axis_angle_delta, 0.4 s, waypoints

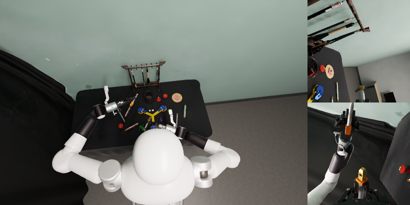R 349 42 221, 33 93 17, 29 7 -96, 12. L 506 139 313, 43 -89 -17, -20 -28 94, 12. Camera 0 -2 1267, 44 0 -90, -5 -100 -2

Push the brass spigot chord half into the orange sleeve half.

right position: -1.9 -0.2 0.3; rotation: 1.00 0.04 0.04 8.0; gripper: 0.0
left position: -3.6 -5.5 -0.9; rotation: -0.82 0.55 -0.13 11.0; gripper: 0.0
